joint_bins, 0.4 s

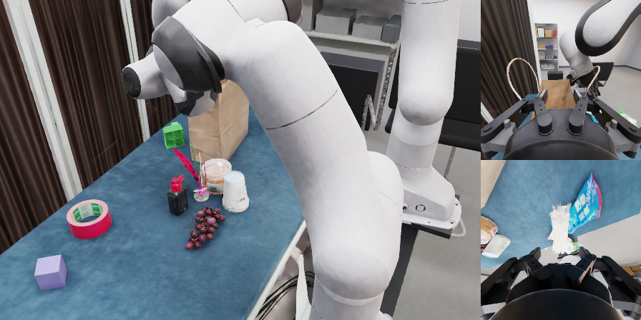R joints 7 10 -26 -130 9 103 -42, 363 -351 148, -51 27 -82, -46 -89 0, 85. L joints 10 31 -43 -107 -80 132 83, 554 -224 288, -4 -97 -24, -100 4 1, 58. Camera -86 735 764, 42 -71 -57, -87 -49 -2

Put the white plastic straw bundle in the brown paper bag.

128 128 128 128 128 128 128 255 127 127 129 128 128 128 127 174
